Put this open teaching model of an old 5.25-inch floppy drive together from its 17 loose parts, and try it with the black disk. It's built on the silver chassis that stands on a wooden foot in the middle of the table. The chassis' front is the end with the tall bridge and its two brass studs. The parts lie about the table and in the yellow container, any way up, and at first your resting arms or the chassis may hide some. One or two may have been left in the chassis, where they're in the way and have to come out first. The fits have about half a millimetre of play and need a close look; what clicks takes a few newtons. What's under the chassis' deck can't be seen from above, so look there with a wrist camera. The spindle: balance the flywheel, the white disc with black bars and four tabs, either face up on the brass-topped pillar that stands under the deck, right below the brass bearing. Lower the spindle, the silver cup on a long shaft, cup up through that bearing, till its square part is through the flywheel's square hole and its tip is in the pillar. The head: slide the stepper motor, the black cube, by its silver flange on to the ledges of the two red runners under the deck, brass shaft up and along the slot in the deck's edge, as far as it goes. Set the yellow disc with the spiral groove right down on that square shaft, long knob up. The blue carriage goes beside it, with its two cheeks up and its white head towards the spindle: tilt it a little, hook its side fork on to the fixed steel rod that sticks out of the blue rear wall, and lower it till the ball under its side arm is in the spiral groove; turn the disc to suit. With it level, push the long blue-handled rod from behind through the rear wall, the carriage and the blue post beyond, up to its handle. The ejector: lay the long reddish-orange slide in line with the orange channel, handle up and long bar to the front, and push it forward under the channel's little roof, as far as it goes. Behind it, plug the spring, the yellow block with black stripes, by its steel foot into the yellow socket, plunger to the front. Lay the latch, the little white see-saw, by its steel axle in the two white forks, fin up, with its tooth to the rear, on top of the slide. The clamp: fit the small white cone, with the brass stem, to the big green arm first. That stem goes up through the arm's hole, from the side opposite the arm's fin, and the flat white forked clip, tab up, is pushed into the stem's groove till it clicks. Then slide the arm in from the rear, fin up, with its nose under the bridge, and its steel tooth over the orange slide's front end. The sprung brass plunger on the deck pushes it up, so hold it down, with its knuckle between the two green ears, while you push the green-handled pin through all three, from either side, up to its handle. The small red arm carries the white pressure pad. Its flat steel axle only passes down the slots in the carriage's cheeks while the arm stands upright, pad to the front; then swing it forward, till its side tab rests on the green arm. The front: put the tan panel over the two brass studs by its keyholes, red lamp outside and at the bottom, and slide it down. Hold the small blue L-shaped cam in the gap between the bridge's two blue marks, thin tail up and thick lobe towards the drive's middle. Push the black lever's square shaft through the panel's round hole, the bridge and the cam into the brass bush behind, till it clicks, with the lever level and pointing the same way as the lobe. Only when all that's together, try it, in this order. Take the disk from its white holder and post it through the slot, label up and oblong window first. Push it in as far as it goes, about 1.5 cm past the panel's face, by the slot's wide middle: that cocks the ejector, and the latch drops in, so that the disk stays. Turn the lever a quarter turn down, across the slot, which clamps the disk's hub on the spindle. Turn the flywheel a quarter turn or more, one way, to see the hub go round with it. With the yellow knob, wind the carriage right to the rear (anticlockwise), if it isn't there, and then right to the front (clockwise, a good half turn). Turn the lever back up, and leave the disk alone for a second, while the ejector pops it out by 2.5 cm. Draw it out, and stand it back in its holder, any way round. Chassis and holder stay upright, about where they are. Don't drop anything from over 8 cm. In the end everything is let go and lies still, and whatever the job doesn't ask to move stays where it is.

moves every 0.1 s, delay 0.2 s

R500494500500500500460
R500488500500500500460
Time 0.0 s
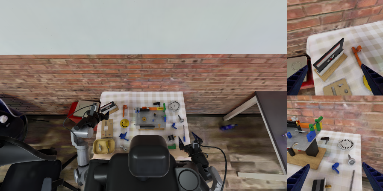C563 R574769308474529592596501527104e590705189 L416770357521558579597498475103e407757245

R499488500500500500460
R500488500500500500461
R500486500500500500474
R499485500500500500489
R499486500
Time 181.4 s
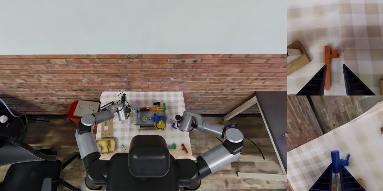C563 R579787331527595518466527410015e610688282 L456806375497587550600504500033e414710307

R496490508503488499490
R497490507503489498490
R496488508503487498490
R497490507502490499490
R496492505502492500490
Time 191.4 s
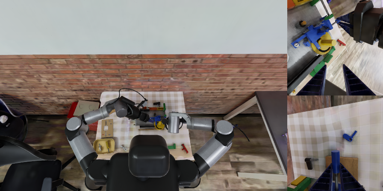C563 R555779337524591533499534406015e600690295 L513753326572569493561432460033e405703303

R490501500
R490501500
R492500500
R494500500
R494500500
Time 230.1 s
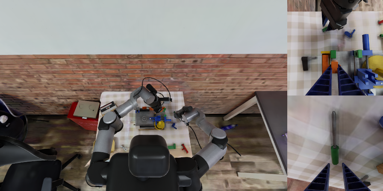C563 R571815366485593535414506449026e604714286 L534769356551586499502498400012e453708312

R498490497503498501500
R497487497505497502500
R498486496505497502500
R498486496505497502500
R497486496505496503500
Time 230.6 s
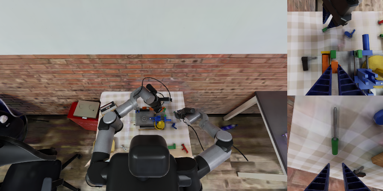C563 R571808365482590540416508446026e608710282 L534769356551586499502498400012e453708312

R498491497503497502500
R498491497503498502500
R496487496505497502500
R497486495506497502500
R495487495506497503500
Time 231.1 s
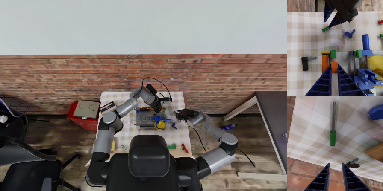C563 R570802363476585546419509442026e612706277 L534769356551586499502498400012e453708312

R497487495505497503500
R498491497503497501500
R497491496504497501500
R495489494506496503500
R497489493506496503500
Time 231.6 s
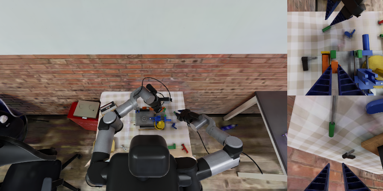C563 R568796361470580552422511438026e615702273 L534769356551586499502498400012e453708312

R497489493505497502500
R496489493505497502500
R495489493506496503500
R495490493506496503500
R495490493506495503500
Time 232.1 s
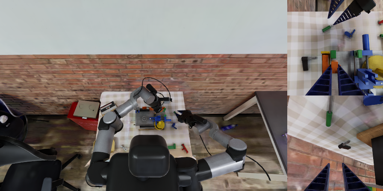C563 R566789358463571559426515435026e617697269 L534769356551586499502498400012e453708312

R496489495506496503500e500490500
R498493495503496502500e500493500
R497495497502498501500
R497492498505497501500
R494490494506496503500
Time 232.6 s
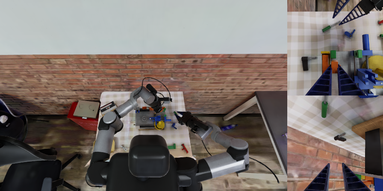C563 R565785355456565562429518432026e617693267 L534769356551586499502498400012e453708312

R495490492506496503500
R494490492507496503500
R496495495504497502500
R495495495504497502500
R494490495507496502500
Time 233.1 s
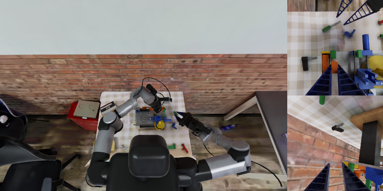C563 R562780351448555565433521429026e618693265 L534769356551586499502498400012e453708312

R495491493507496503500
R494491493507496503500
R494493493507496503500
R492493493508496503500
R492493493508496503500
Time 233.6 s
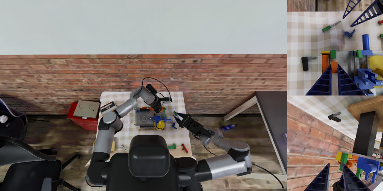C563 R558775348440543568437527427026e618694264 L534769356551586499502498400012e453708312

R493493494506496503500
R493494495507496502500
R491493495508496503500
R490494494508495504500
R493495495506496503500
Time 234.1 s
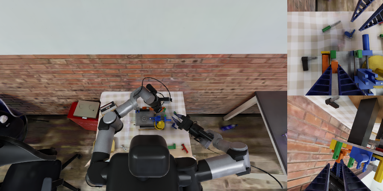C563 R553770344433529568441534427026e618698264 L534769356551586499502498400012e453708312

R493495496506496502500
R490493496508495503500
R489493496508495503500
R492495497507497502500
R492495498507497503500
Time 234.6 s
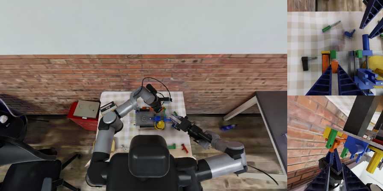C563 R548766341425516564446541426026e617703266 L534769356551586499502498400012e453708312

R490494498508495503500
R489493498508495503500
R491494500507497503500
R490493501507496503500
R489493500508495503500
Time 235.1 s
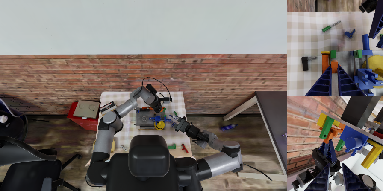C563 R543763340420503560448547428026e616709268 L534769356551586499502498400012e453708312

R488491502509495503500
R490493502507496502500
R496496502504499501500
R499499502
hold
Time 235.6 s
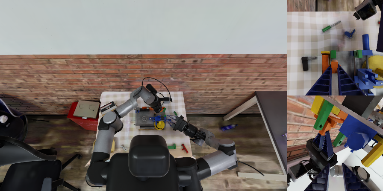C563 R538760339416493554451553430026e613713271 L534769356551586499502498400012e453708312

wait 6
L500501500501500500490
L500503500502501500490
L499505500502501500490
L499505500503500500490
L499503500
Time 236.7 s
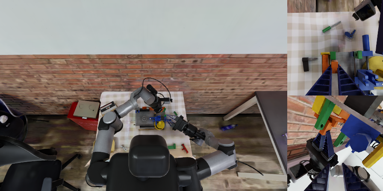C563 R538760340416492554451553431026e613714271 L535770356552586500501500400012e452708312

L499502499
hold
hold
L498501501
L498501501
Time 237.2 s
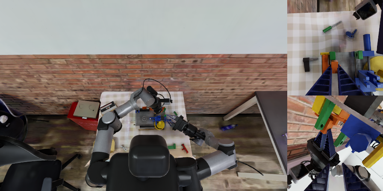C563 R538760340416492554451553431026e613714271 L535770356552586502501502400012e451709312

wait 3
L499500500500500500505
hold
L499500500
L499500500
L497500500
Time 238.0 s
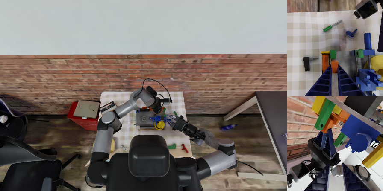C563 R538760340416492554451553431026e613714271 L534770356552586502501502400012e450709312

L496500500
L495500500
L496500500
L496500500
L495500500
L496500501
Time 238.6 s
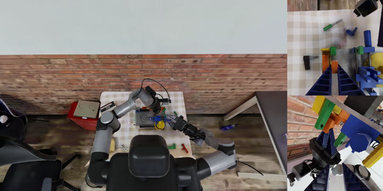C563 R538760340416492554451553431026e613714271 L533770356552586502501502400012e449709313

L498500501
hold
hold
L490500500499500500507
L481500500
L478500500
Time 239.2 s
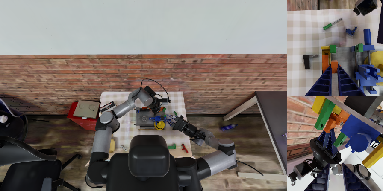C563 R538760340416492554451553431026e613714271 L530770356552586502501501400012e446710313

L479499499
L480499499
L482499499
L488500499
L490500499
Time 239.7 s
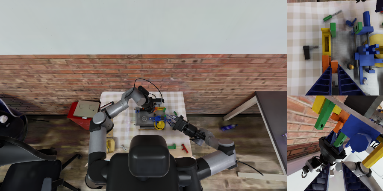C563 R538760340416492554451553431026e613714271 L519770356551586502501501400012e437711312

L491499499
L491499500
L493499500
L494500499
L495500499
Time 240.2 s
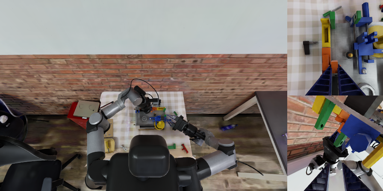C563 R538760340416492554451553431026e613714271 L514770356552586501501501400012e432711312

L497499500
L497499500
L496499500
L496500500
L498500500
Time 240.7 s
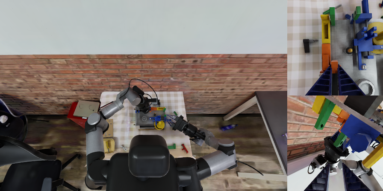C563 R538760340416492554451553431026e613714271 L512770356552586501501501400012e430711312

hold
hold
hold
L499500500500500500514
L499500500500500501509
hold
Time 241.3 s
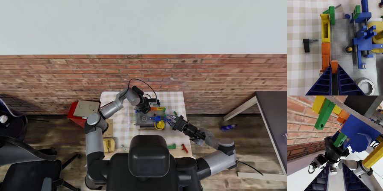C563 R538760340416492554451553431026e613714271 L512770356552586501501501400017e429711311

hold
hold
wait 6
L495491500
L490483500
L485477500500498499521
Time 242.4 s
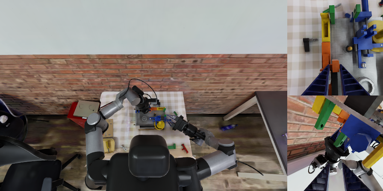C563 R538760340416492554451553431026e613714271 L511770355551586501501501400021e428710311

L483478498500497500521
L472474496498493501511
L463470495497489500500
L462475497498489500500
L466484496498490500500
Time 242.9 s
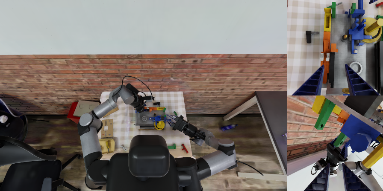C563 R538760340416492554451553431026e613714271 L498756355550586505513498401041e418705309

L468486496498491500500
L480491497499495500500e485502492
L479494498499494499500e484504491
L471494498498490498500
L464492500498488498500
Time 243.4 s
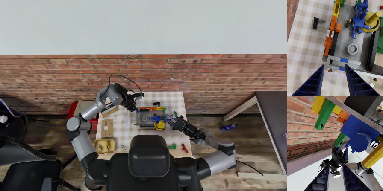C563 R538760340416492554451553431026e613714271 L484750353549586509527495404041e405702303

L479496499499493499500
L478499500499493499500
L470499500499489498500
L465499501499487498500
L467503499499488498500
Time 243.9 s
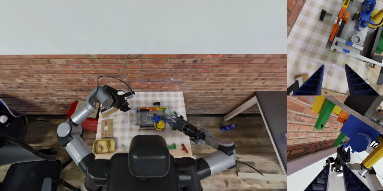C563 R538760340416492554451553431026e613714271 L468748353549585517545492411041e395700295

L466505500499487498500
L470506499499489498500
L471508499499488498500e483502477
L468510499499486497500e482501474
L473509499500489498500
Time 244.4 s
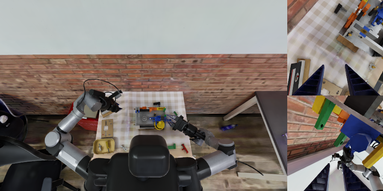C563 R538760340416492554451553431026e613714271 L452750353547584527564488424041e384698283

L474512498500488499500
L471515498500486498500
L475513497500489499500
L477515495500488499500
L473518494501486499500
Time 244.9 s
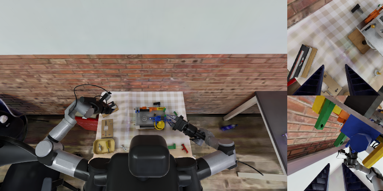C563 R538760340416492554451553431026e613714271 L438756353543582538579486441041e377695271

L478517493500489500500
L481517491500489500500
L477521489501487499500
L481521487500490500500
L484521485499489501500
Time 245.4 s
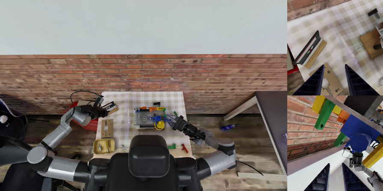C563 R538760340416492554451553431026e613714271 L426764351534580550591485462041e375688262

L482523483501487500500
L485522482500490500500
L489523478499490501500
L489524477501488502500
L491526473501490501500
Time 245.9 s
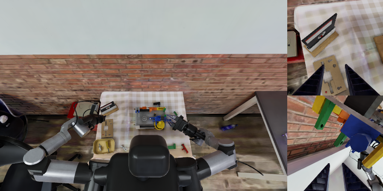C563 R538760340416492554451553431026e613714271 L417774344521579558598487483041e374683256

L494525471501490501500
L495525468500490502500
L498524468500491502500
L500516478499494501500e496518490
L503515478500494501500e496523486
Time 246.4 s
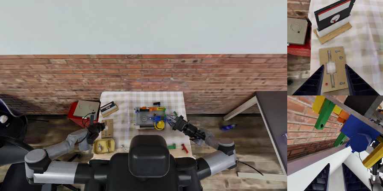C563 R538760340416492554451553431026e613714271 L413786331506577564600491502041e374687253

L502516474502492502500
L505521465500492501500
L503513477500495501500
L505512477500495501500
L506514472501494502500
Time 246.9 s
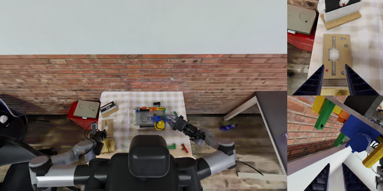C563 R538760340416492554451553431026e613714271 L414794319496576565599493514041e373701245

L509519464500493501500
L505512477500496501500e507526476
L507511477499496501500e509525474
L509511474501495503500
L512515467500495502500
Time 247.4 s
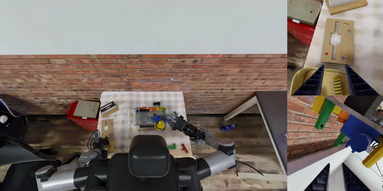C563 R538760340416492554451553431026e613714271 L416800308486573567597497523041e376715234

L507511476500496501500
L505509480499497501500
L506507482500498502500
L506508482500498501500
L504507485
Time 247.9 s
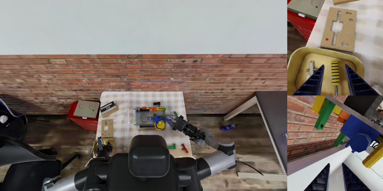C563 R538760340416492554451553431026e613714271 L421805296480572567596500529041e382725223

L503505488499498501500
L503504490e508506490
L503504492
L501503493500499501500
L502502493
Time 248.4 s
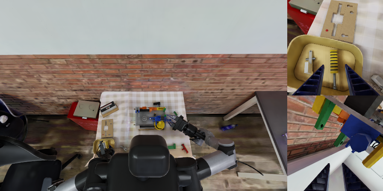C563 R538760340416492554451553431026e613714271 L423807291477571566595501532041e386729218

L502503492
L501503493
L501502495
L501502497
hold
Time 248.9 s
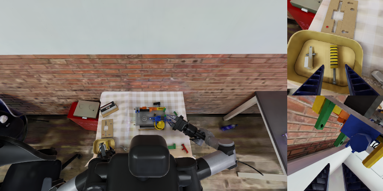C563 R538760340416492554451553431026e613714271 L424808289476571566595501532041e388730215

hold
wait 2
L498505503500499501500
L496510508
L495511511500500502500
L496510510
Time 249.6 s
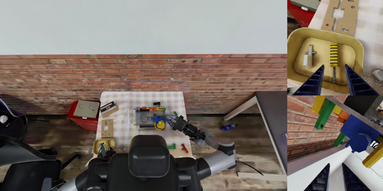C563 R538760340416492554451553431026e613714271 L424810289475571566594502533041e389731216

L497507508
L497505507
L498505507
L498504506
L498503506
